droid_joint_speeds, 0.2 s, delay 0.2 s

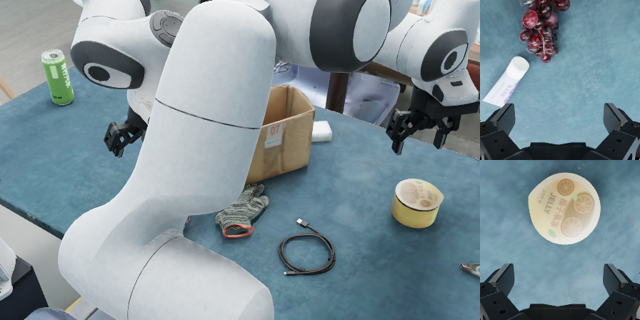R joints 2 31 -12 -98 7 129 75, 661 -353 136, 0 0 -100, -73 68 0, 85. L joints -35 -15 -4 -154 27 123 9, 315 95 174, 10 43 -90, -94 34 6, 85. Camera -240 -511 796, 64 43 -64, 55 -83 0

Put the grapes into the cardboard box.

[0.00, 0.00, 0.00, 0.00, 0.00, 0.00, 0.00, 0.00, -0.28, 0.18, 0.03, 0.02, 0.20, 0.06, -0.24, 0.00]
